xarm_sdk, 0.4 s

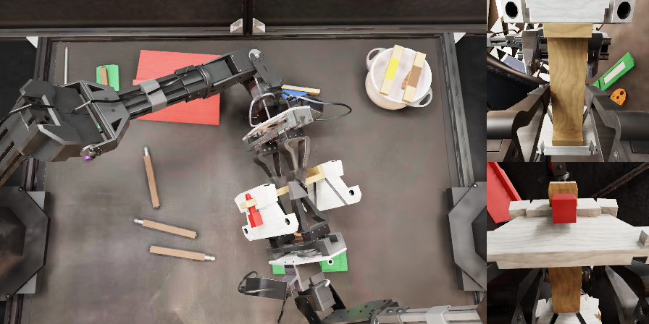R 71 -55 139, 94 34 8, 10 -48 87, 51. L 88 -72 119, -94 -33 -8, -10 50 -86, 35. Camera 4 -1 705, 20 1 -98, -1 -100 -1
right.set_servo_cartesian([71.1, -55.1, 138.6, 84.6, -29.1, 112.7])
right.set_gripper_position(736)
left.set_servo_cartesian([88.4, -72.4, 118.7, -95.5, -30.1, 112.3])
left.set_gripper_position(511)

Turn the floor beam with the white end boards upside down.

right.set_servo_cartesian([59.6, -57.7, 138.2, 84.7, -29.2, 113.2])
right.set_gripper_position(759)
left.set_servo_cartesian([88.6, -73.6, 122.6, -95.0, -29.8, 112.5])
left.set_gripper_position(0)
